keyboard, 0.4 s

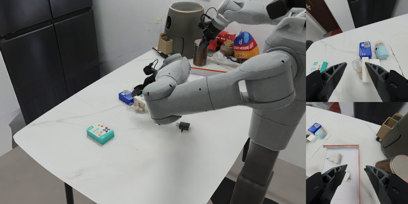R 248 651 1354, -48 87 15, 29 0 96, 52. L -67 723 1042, -63 70 32, 64 24 73, 51. Camera 817, 0 59 81, 100 0 0

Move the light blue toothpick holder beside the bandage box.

L> d50 f15 w75 k2 e2 j6 z3
